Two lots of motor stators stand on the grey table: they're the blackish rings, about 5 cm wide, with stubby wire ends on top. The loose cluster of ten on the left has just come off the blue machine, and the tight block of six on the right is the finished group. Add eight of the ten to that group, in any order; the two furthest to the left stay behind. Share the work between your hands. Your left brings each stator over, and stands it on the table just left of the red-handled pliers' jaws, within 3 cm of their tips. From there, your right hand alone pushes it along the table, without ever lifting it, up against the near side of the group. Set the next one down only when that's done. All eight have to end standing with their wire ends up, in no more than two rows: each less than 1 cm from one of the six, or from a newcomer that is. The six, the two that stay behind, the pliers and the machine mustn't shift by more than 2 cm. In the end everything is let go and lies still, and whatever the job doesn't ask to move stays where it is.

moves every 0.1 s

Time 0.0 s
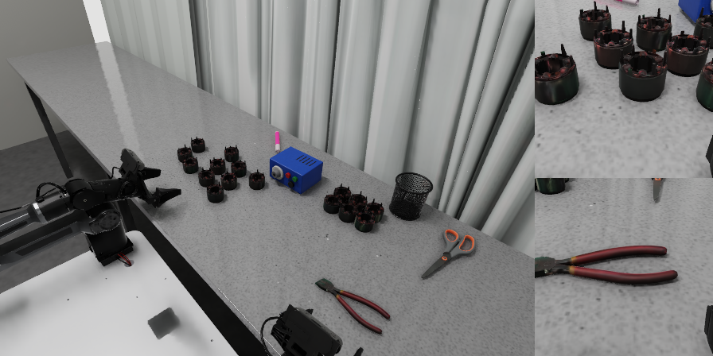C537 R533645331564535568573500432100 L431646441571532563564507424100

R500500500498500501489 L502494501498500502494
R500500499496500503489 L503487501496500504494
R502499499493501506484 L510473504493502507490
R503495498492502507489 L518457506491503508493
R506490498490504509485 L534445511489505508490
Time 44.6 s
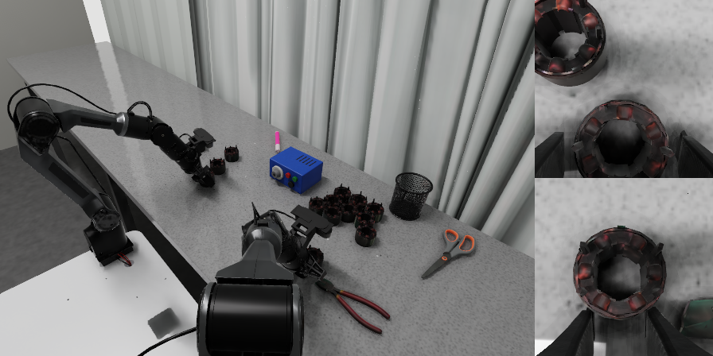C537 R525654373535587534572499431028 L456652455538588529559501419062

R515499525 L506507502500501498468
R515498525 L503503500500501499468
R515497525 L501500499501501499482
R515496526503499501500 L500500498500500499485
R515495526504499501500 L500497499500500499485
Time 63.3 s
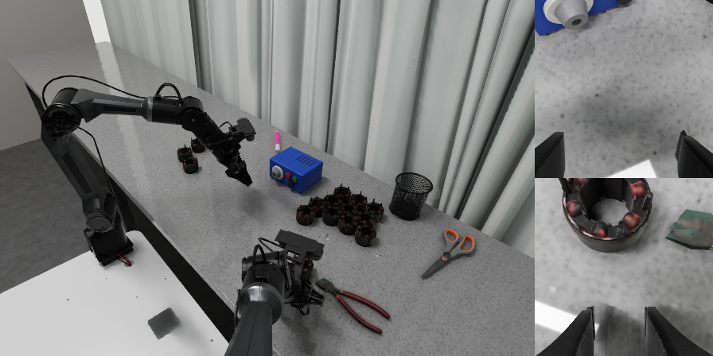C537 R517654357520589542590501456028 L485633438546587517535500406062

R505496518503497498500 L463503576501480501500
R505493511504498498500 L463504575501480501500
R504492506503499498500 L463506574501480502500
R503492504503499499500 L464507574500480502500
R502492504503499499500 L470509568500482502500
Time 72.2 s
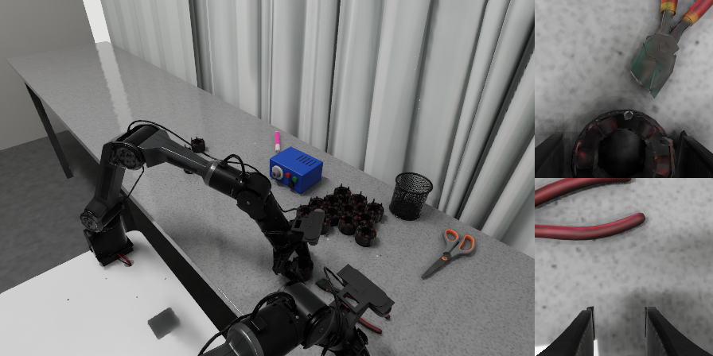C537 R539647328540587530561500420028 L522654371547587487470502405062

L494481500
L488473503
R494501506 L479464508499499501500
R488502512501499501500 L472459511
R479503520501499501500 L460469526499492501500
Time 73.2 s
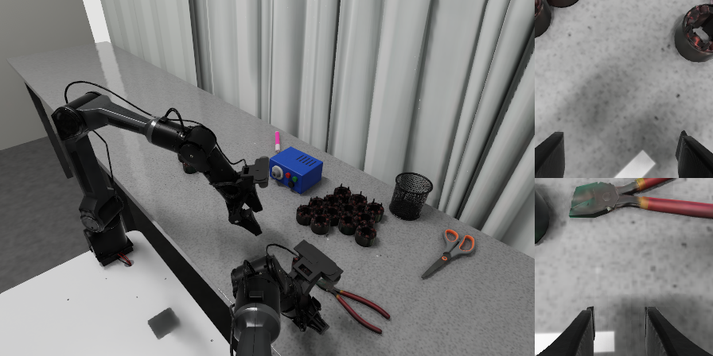C537 R520650346533588535567505426028 L494635395550587500499500400062

R472503532499499496500 L446509565500475502500
R475503532499499495500 L445509565500475502500
R487502530499499495500 L445510565501475503500
R497502529499499495500 L444511565501475504500
R509500522500499495500 L442514565501475506500
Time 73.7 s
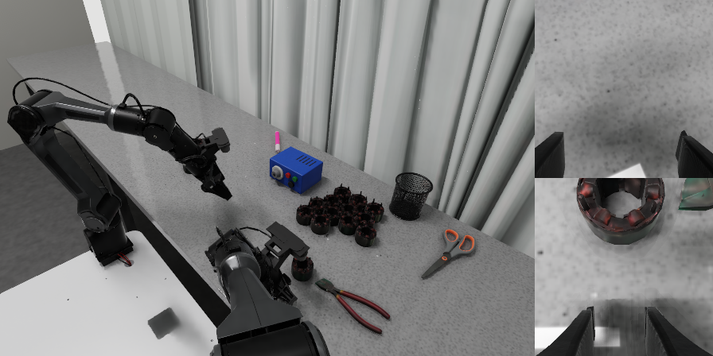C537 R509653361531589534568504427028 L472632421551584517535498406062

R518499515500499494500 L441515565501475507500
R519497506500499494500 L441515564500476508500
R515495500499499494500 L441516562499477508500
R512494497499499494500 L442517561498478508500
R511494496499499494500 L444519560497478508500
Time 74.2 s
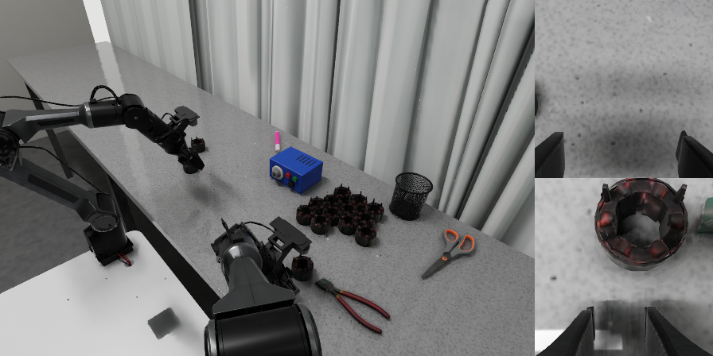C537 R511654364531589534568505427028 L449630449541584536567499426062

R512495495499500494500 L452522554496481507500
R512495495499500494500 L459525547495484506500
R510495495499500495500 L475529534495489505500
R507497495499500497500 L490533525494494504500
R504498496 L499530515494497504500
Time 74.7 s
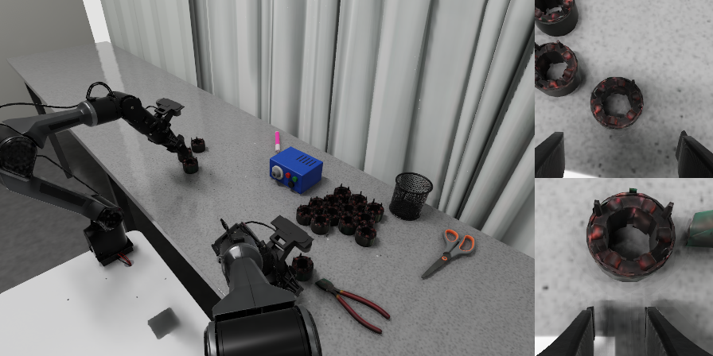C537 R513653364535587535569502427028 L436632465532584545580502440062

R502499497 L501526508493499503500
R501500498 L501523503493499503500
L501520502494500503500
L502521501494500503500
L501521501494500503500
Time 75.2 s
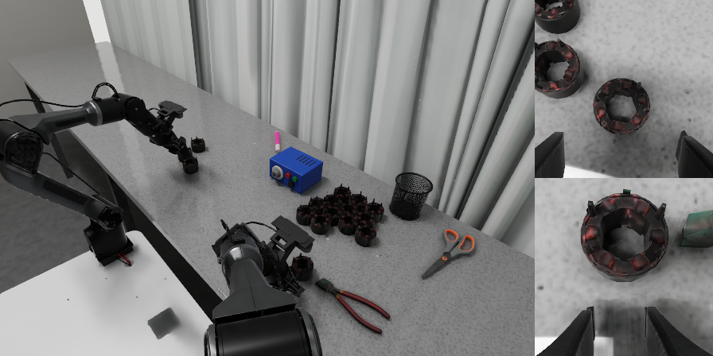C537 R514653364535587534569501427028 L436635466530585543580502440062

L501518501494500502500
L501510500497500501500
L500504500
hold
hold
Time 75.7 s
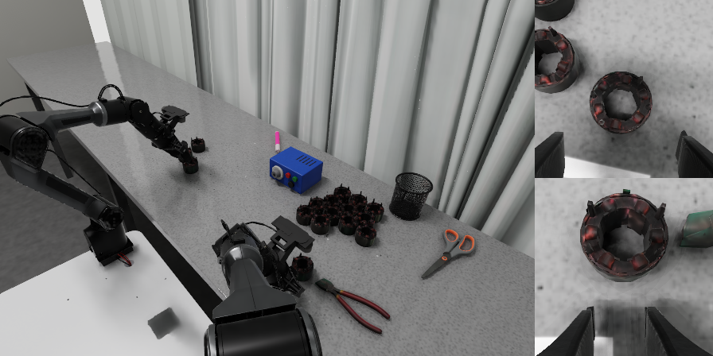C537 R514653364535587534569501427028 L436639466529587540580501440062

hold
R507502505 L502507503
R514503510 L505513506
R518504516500504500500 L508521510
R516504522501508500500 L511526512
R516501526502513501500 L512526513
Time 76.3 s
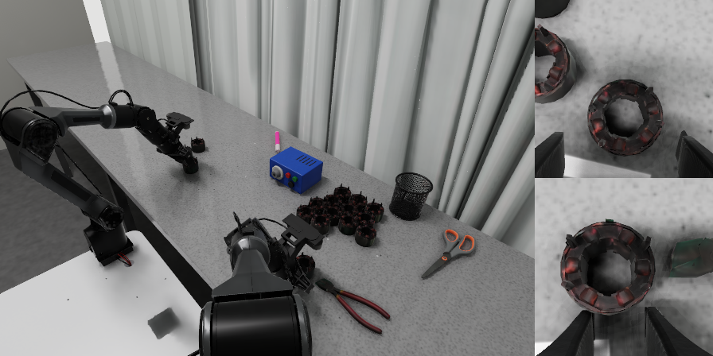C537 R520654367538587530564499423028 L438647469528588539580501440062

R518499527502517501500 L513524512
R521497525502518501500 L511517509
R523496522501518500500 L509512507
R524496519501516500500 L506506503501500499468
R524496517501514500500 L504501501500500499468
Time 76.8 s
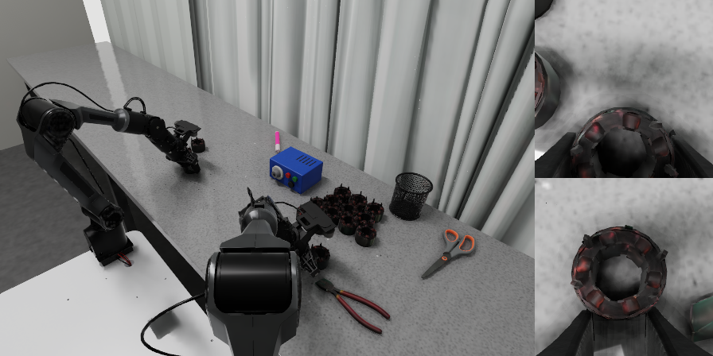C537 R528654376543587522546499411028 L441654473528587540580502440047

R525495515502511500500 L502499499500500499482
R525495513502509500500 L502498499500500499486
R525495512502507500500 L501496499500500499486
R526495511501505500500 L501493499500500499486
R526495511 L503488497
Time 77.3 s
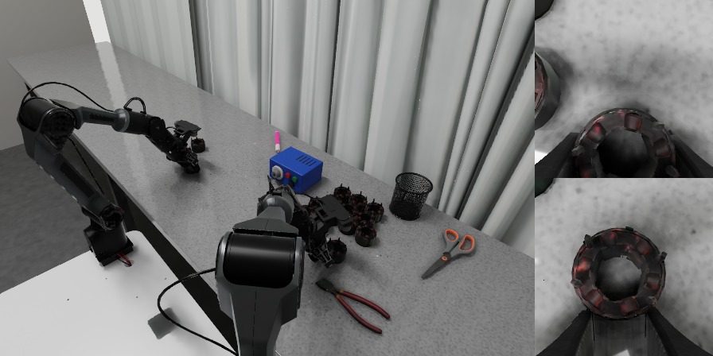C537 R538654381546587518537499407028 L441654473528588539580501440046

R526494511501500500500 L504483495
R526494512502497500500 L506476494
R526493513503494500500 L506470494
R523492513503493500500 L507467494503500499490
R520492513503493500500 L507467494504500498490
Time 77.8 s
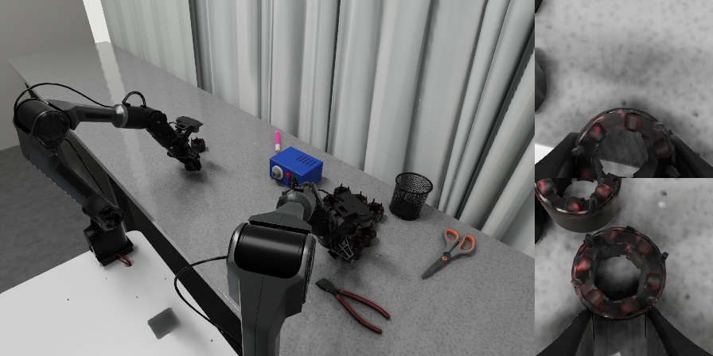C537 R549654383545588517541497409028 L443648470527589537580500441046

R513492511504495500500 L506470494504500499490
R506492510505497500500 L505472494504500499490
R498492507505498500500 L504475496503500499490
R492492504505499501500 L503477497503500499490
R487492502505499501500 L502481499503500498490
